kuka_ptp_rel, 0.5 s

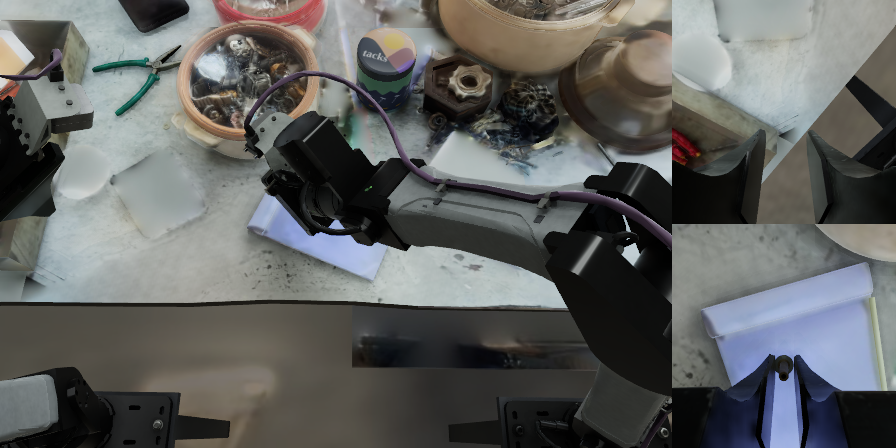R joints 52 111 67 -4 0 1, 292 58 31, 41 52 -74, 78 -63 -1, 15. L joints 15 81 74 -76 21 70, 246 344 166, 20 -32 -93, -84 -55 1, 33. Camera -7 -4 712, 37 1 -93, 1 -100 -1

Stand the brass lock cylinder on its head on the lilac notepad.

R: PTP_REL {A1 0.03, A2 1.50, A3 -0.56, A4 1.71, A5 0.04, A6 -0.01}
R: GRIP(0.0)
L: GRIP(34.2)
